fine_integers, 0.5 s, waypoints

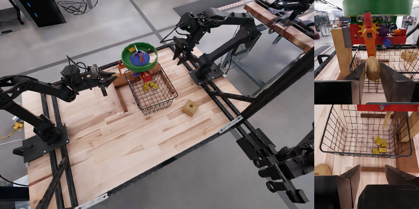R 31 -263 210, 1 59 -81, 100 1 2, 36. L 109 62 179, -3 -100 -8, -100 3 -3, 19. Camera -445 102 774, 44 -23 -87, -46 -89 1
3106,-26255,20952,-18557,-18790,-6155,3584,10908,6172,17858,12316,-13052,11640,1874

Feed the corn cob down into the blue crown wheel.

3105,-26261,20928,-18555,-18797,-6163,3658,13160,6086,18469,12349,-13061,11545,0
